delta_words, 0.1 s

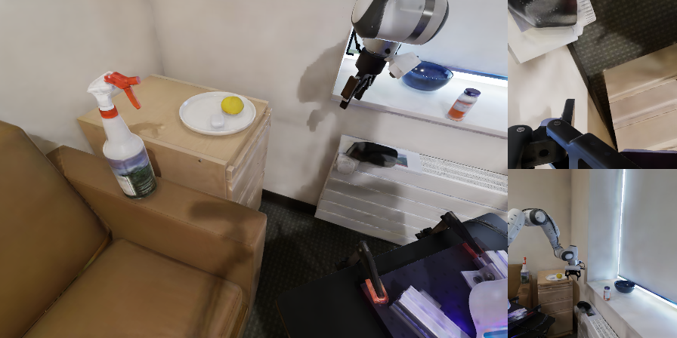R 325 380 703, -10 99 7, -71 -2 -70, 89. Camera 501, 4 70 72, 100 -5 0

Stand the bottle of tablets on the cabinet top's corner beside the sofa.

R right 89 up 40 near 13 tipnear 3 cw 9 tipright 2
